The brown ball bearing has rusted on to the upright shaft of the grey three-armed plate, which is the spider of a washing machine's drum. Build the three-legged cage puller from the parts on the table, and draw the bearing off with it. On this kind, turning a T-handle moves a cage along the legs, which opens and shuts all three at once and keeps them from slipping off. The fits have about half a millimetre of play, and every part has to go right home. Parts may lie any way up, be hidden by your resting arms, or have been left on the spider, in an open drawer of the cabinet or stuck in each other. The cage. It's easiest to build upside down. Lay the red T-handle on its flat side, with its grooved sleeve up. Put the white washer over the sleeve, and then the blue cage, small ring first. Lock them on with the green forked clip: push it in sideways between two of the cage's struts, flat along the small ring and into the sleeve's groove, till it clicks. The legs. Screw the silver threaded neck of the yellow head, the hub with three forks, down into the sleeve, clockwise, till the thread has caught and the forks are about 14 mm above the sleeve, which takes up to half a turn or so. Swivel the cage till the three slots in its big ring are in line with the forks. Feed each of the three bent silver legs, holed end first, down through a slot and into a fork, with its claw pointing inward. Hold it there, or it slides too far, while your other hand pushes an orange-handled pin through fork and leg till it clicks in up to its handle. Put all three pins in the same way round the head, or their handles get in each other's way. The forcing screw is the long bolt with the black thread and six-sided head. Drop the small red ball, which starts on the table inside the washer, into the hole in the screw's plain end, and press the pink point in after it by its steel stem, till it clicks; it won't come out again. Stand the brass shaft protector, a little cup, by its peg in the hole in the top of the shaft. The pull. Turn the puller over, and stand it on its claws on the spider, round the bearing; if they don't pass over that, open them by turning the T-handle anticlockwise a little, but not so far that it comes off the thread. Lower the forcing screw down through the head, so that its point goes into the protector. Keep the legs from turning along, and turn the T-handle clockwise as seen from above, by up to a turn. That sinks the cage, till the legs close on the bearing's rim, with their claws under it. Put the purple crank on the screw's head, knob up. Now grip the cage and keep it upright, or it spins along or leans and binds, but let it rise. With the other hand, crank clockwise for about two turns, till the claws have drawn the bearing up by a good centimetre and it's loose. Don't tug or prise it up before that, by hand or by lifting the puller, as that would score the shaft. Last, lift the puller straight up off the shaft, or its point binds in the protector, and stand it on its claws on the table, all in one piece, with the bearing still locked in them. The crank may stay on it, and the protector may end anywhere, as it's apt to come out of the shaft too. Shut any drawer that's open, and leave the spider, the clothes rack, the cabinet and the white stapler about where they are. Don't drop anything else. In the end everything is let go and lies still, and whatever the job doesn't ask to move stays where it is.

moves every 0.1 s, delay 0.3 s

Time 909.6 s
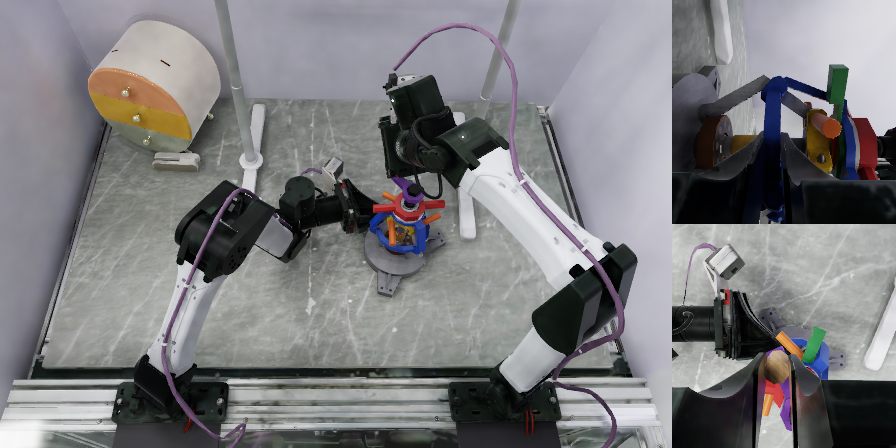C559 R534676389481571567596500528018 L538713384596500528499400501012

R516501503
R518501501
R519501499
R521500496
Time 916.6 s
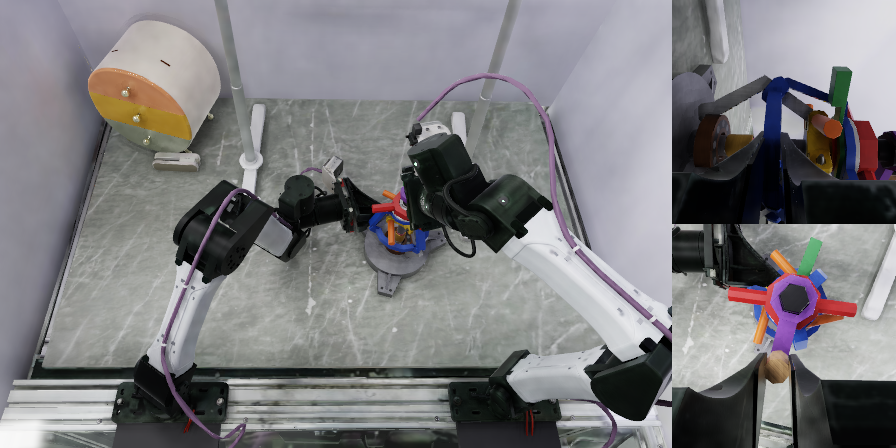C559 R541676364482572567596498528018 L538712384596499528499400502012

R476500521502500502490 L503500500
R477500524503501502490 L503500500
R478501526503501502490 L503500500
R480502529503501502490 L503499499
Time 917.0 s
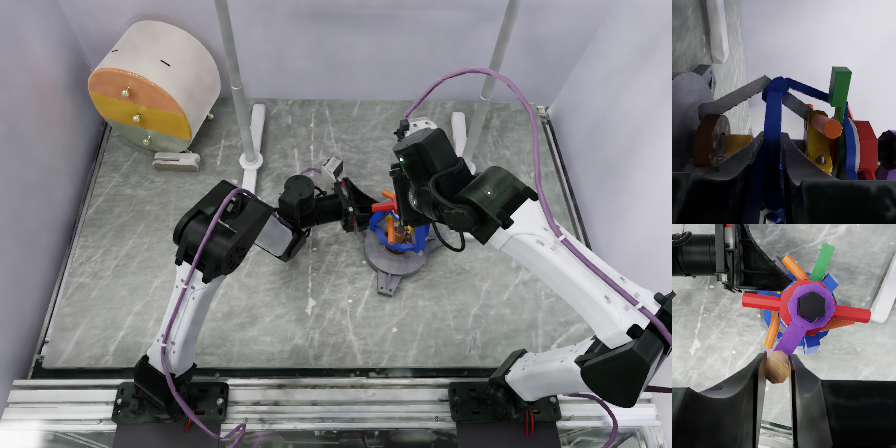C559 R537676365482573566596498529018 L538712384596499528499400503012

R481502531504502502490 L503499499
R483502534504502502490 L503499499
R485502535504502502490 L503499499503501501490
R488502537505502502490 L503499499503501501490
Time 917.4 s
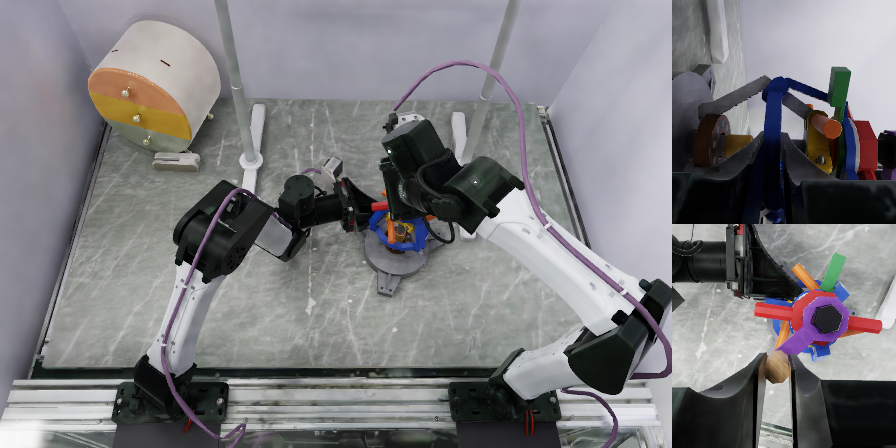C559 R533676368481574565595498530018 L538712385596500529498400504012

R491502539505502502490 L503499498503501501490
R494502541505502502490 L503499498504501502490
R496502543506503501490 L503499498504501502490
R498503543506503501490 L503499497505501502490
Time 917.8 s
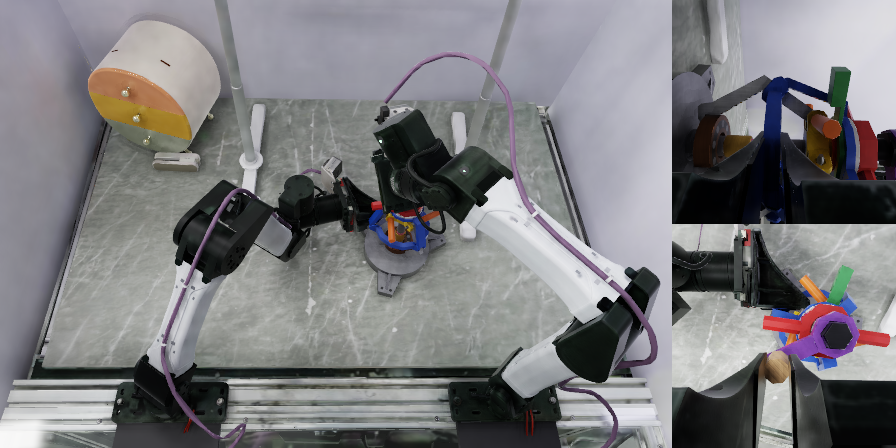C559 R531676371480575564595499531018 L538712385596500529498400505012

R501503543507504500490 L503498497505501502490
R502503543507505500490 L503498497506502502490
R505503543508506500490 L503498497506502502490
R507503544508507499490 L503498497507502501490
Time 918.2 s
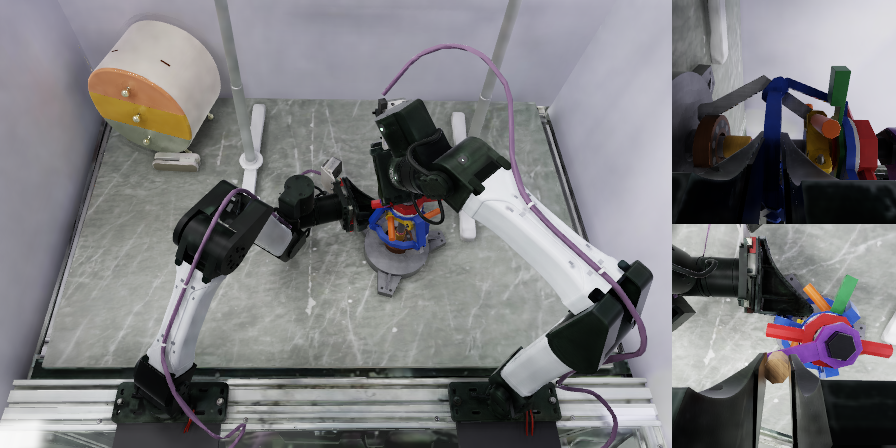C559 R529676374476576561594502534018 L538712385595500530498400508012

R509503545509507499490 L503498497507502501490
R510503546509508498490 L503497496507502501490
R509503544509509498490 L504497496507502502490
R510503544510510498490 L504497496508502501490
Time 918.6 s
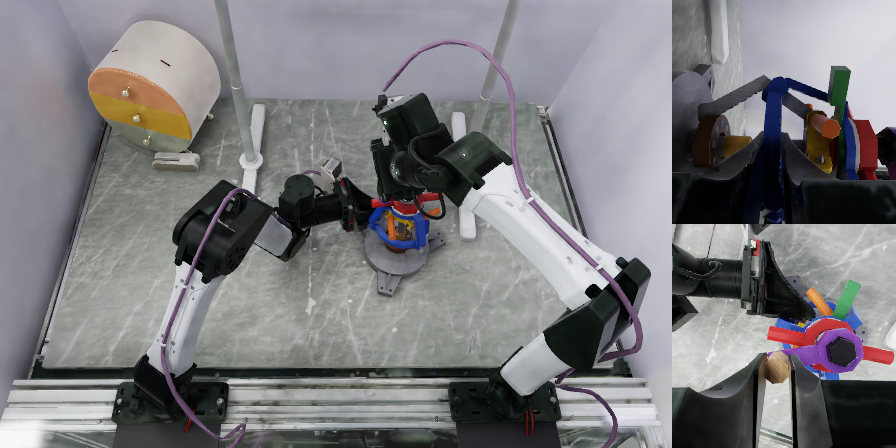C559 R529676375474576559593504536018 L538712385595501530498400509012

R510503543510510497490 L503497496508502501490
R510503543510510497490 L503497496508502501490
R510503542510510497490 L503497496508502501490
R510503542510510497490 L503497496508502501490
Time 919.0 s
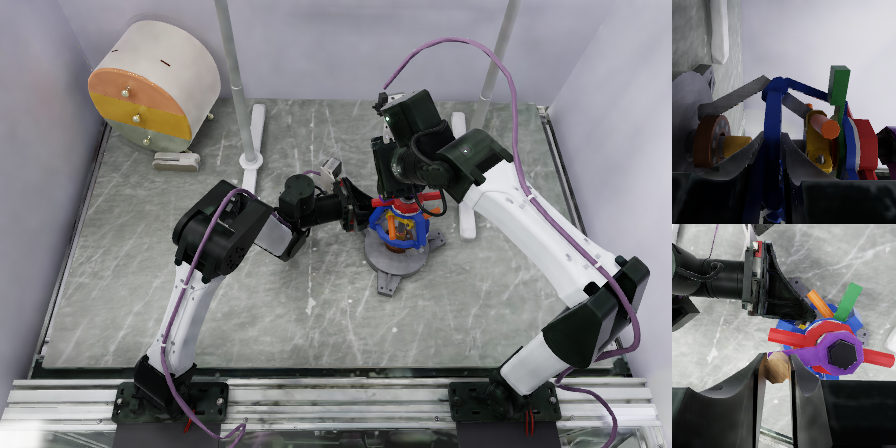C559 R529676376472576559593505537018 L538712385595501530498400509012

R510503542510510497490 L503497496507502501490
R510503542510510497490 L503497496507502501490
R510503542510510497490 L503497496507502501490
R510503542510510497490 L503498496507502501490
R510504542510510497490 L503497496507502501490
R510504542510510497490 L503497496507502501490
R510503542510510497490 L503497496507502501490
R504501530512510499490 L504497493509503501490
R499498518515511501490 L505496491511504501490
R495496509516512503490 L506495488512504501490
R490494502516512505490 L507495486512505501490
R492494513513511503490 L506496487510504501490
R493494523511509502490 L505496488508504500490
R494494531509508501490 L505496489506504500490
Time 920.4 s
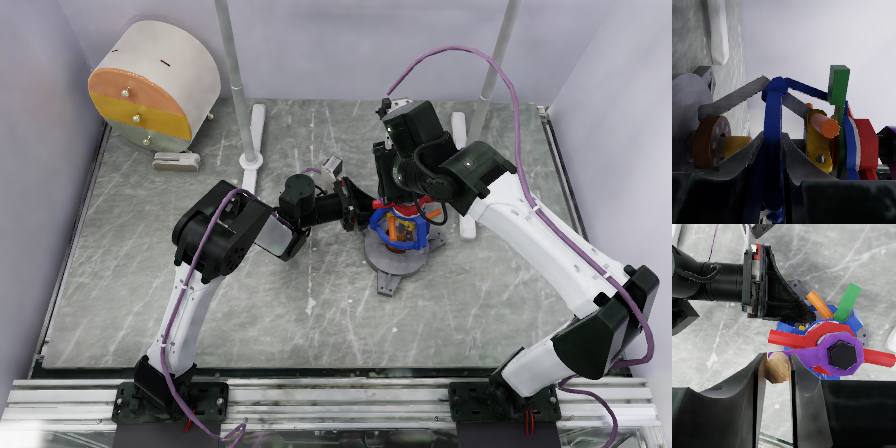C559 R529676374474572564594504534018 L538711385596500529499400504012

R495495536508507500490 L505495489506504499490
R498495539508507499490 L504495489506504499490
R502495540508507499490 L504494489506504499490
R506496539507507498490 L504494490506504499490
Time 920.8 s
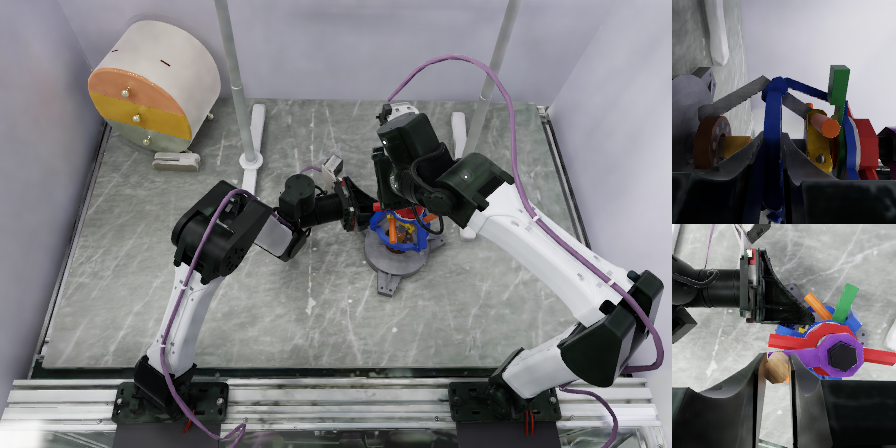C559 R529676374477570568595502530018 L538711384596500529500400500012

R510496540507506497490 L503494490506504499490
R514497541507506495490 L503493491506504499490
R518498541506506494490 L502493491505504499490
R523499541506507493490 L502493492505504499490
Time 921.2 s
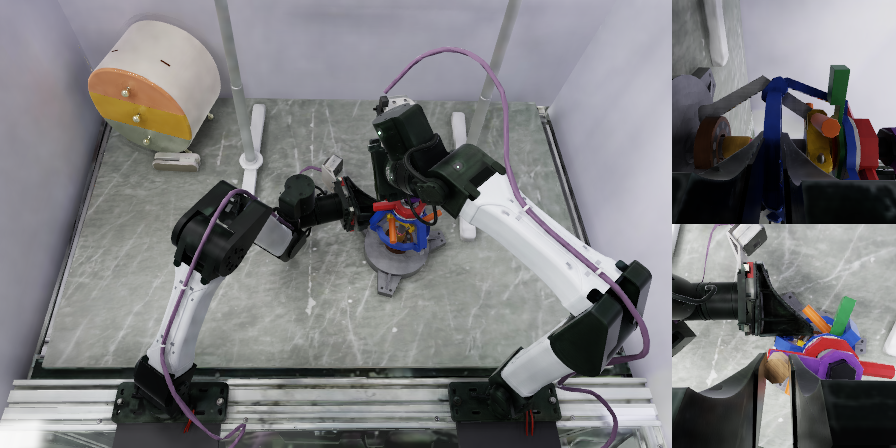C559 R528676378478570568596502528018 L538711385596500529499400500012

R528499540506508492490 L502493493505503499490
R532500538506508491490 L501493494505503499490
R536501536506509490490 L500493495505502499490
R540502535505509489490 L500493496504502499490
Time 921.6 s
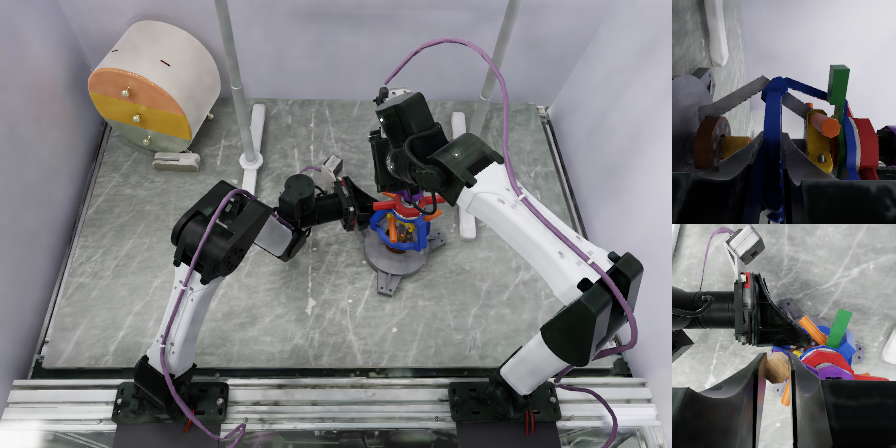C559 R529677382477571567596503529018 L538711385595500530499400501012

R544503535505509487490 L499493497504502499490
R548504533505510486490 L498493498503501499490
R552506532504510485490 L497493499503501498490
R551506530505511484490 L497493499504501498490
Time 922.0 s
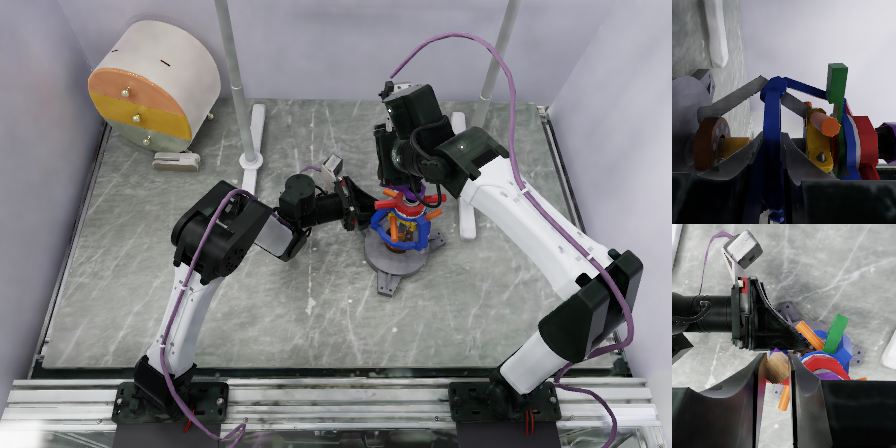C559 R530676384475571565595506531018 L538711385595500530500400501012

R554507528504512483490 L497494500504501498490
R556508527504512482490 L496494501504500498490
R558508526504512481490 L496494502504500499490
R557508526505513481490 L496494502504500499490
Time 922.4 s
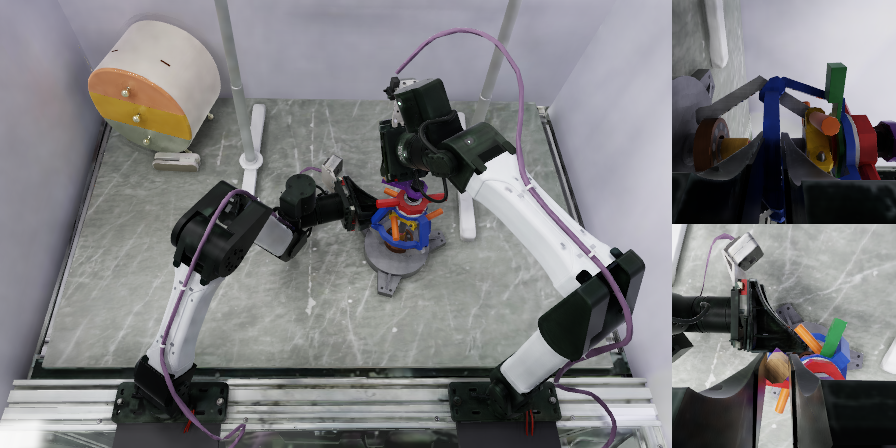C559 R531676386471571564594508533018 L538711385595500531500400502012

R558509524504513481490 L495494502504500499490
R560509522504513480490 L495495503504500499490
R562510520503513480490 L494495504503499499490
R563511519503513480490 L494495504503499499490
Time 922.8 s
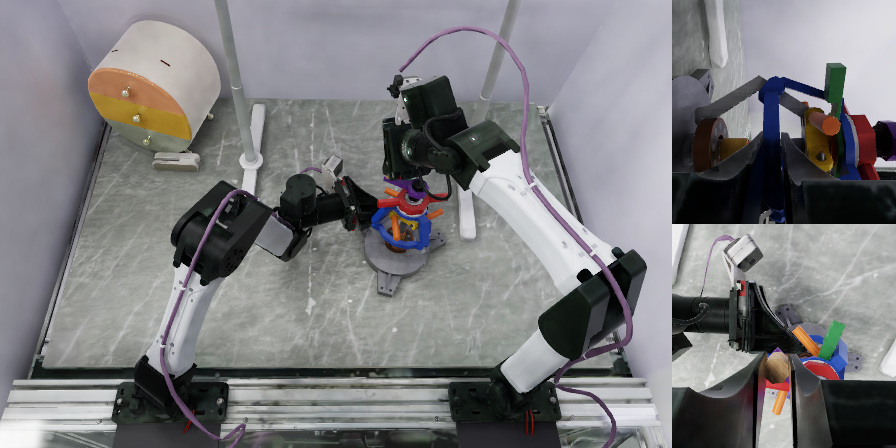C559 R532676387470571563593510534018 L538711385595501531500400503012

R562510518503514480490 L494495504503499499490
R561511518503514479490 L494495504503499498490
R560511518503515479490 L495496503503500498490
R560511518503515478490 L495495503504500498490
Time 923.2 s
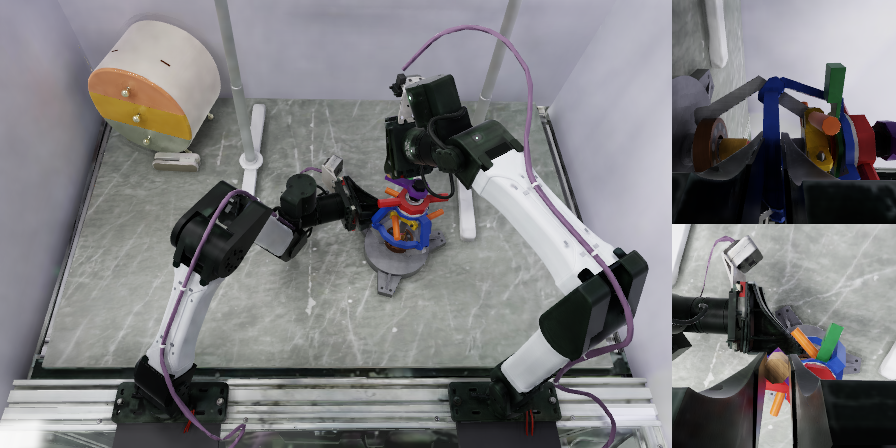C559 R533676387467571563593511536018 L538710385595501531500400504012

R560511518503515478490 L496495502504500498490
R560511518503515478490 L496495502503500498490
R560511518503515478490 L496496501503500498490
R560511518503515478490 L496495501503500498490
R560511518503515479490 L496496502503500499490
R560511517503515479490 L497496501503500499490
R559511517502515479490 L497496501503500499490
R559511517502515479490 L497496501503500499490
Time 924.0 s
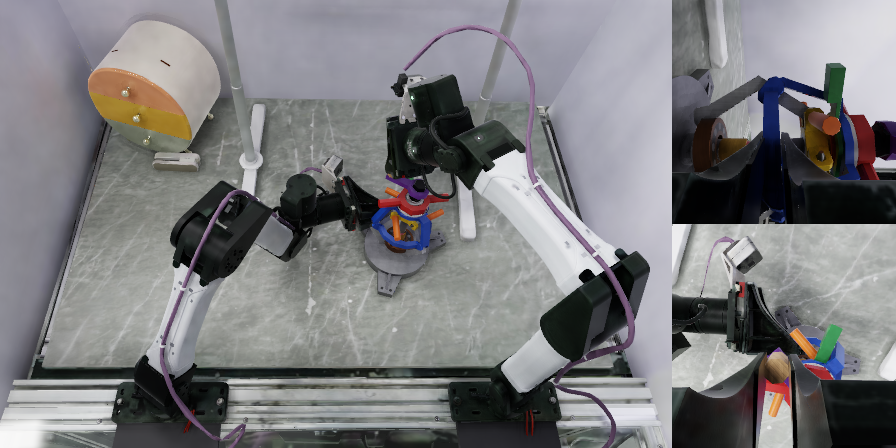C559 R533676387467571563593511536018 L538710385595501531500400503012

R558511516502515479490 L497496502
R558511516502515479490 L497496502
R557511516502515479490 L496496502
R557511516502515479490 L496496502
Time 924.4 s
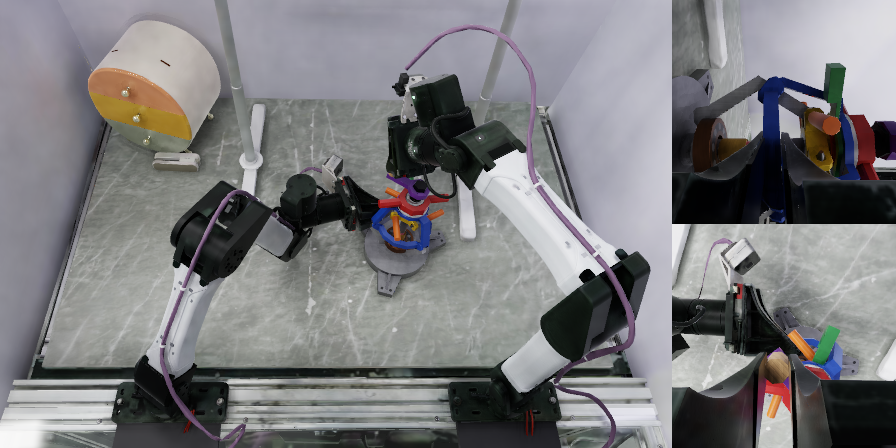C559 R534676388468570563593511536018 L539710385595501531500400503012

R544510511502513480490 L497497501
R531509507503512482490 L496498501502500498490
R531508507503512482490 L496498501502500498490
R523508505503512484490 L497499501502500498490
R516507503502510486490 L497500501
R511506502502509488490 L497500501
R510506502502507489490 L497500502500500497490
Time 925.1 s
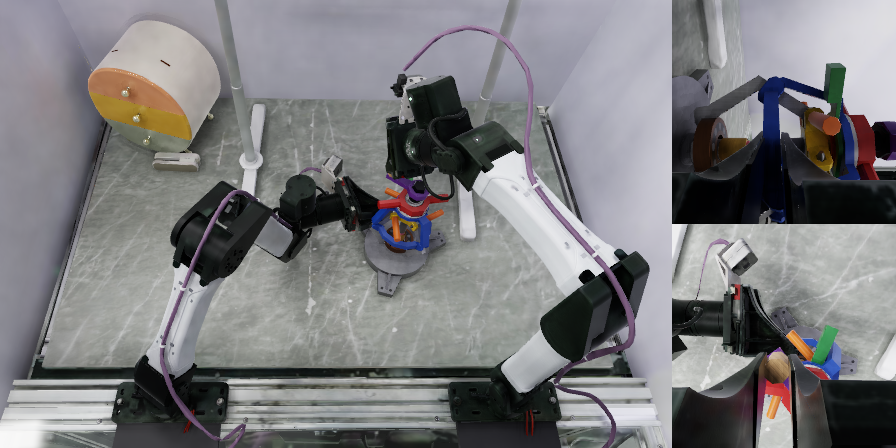C559 R534676387470570564594509534018 L538710385595500532499400502012

R507505502501506491490 L498501502
R505505503501505492490 L498501502499501497490
R504505503501505493490 L498501502
R503504503501505493490 L498501502
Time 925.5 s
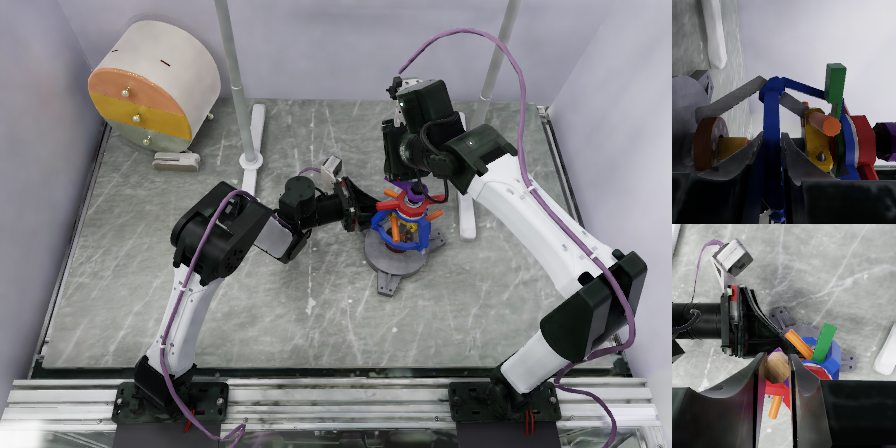C559 R533676386474570566595505532018 L538710384595499532499400500012

R502504504501504494490 L499501502
R500504504501504495490 L499501502
R499503505501504496490 L499501502
R500503506501504496490 L499501502
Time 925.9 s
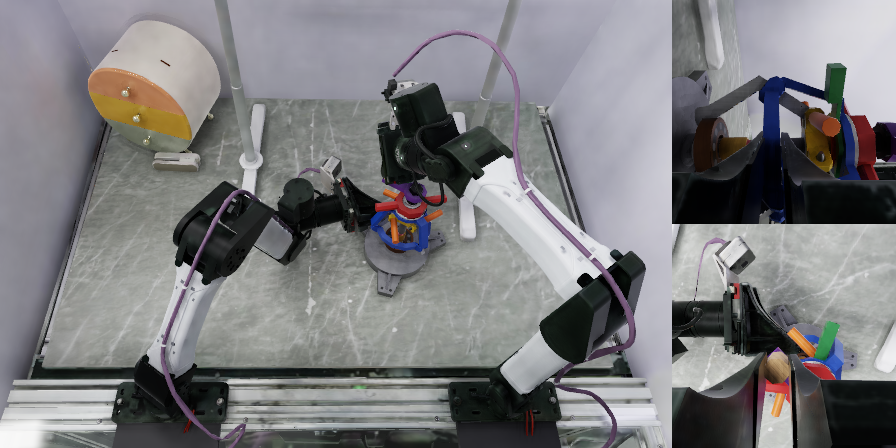C559 R531676385475570567595503532018 L538710384595497532497400499012

R501503507501504496490 L500501501
R503504508501504496490
R504504508501505496490
R504504508501505497490
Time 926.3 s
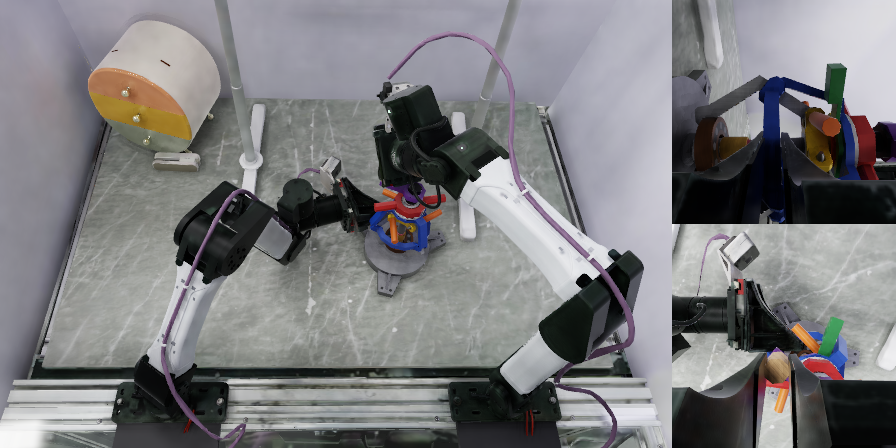C559 R530676384476571566595503532018 L538710384595496531496400500012

R504503508501504497490
R504503509501504496490
R504504508501504496490
R504504508501504496490
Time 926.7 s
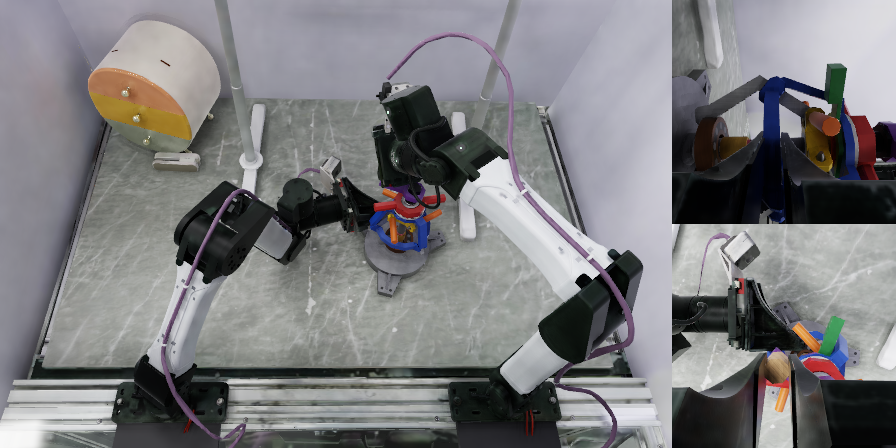C559 R530676384476571566595503532018 L538710384595496531496400500012

R504503508501504497490
R504504508501504496490
R507501513504506496490 L501503494501503501490
R510500517506508495490 L502506486503506501490
R513498521509511494490 L503503480507509500490
R516496525511512494490 L505499474510512499490
R521497527510512492490 L503499477510510499490
R524498528508511492490 L502499480508509499490
R528499528507510491490 L500499484507508499490
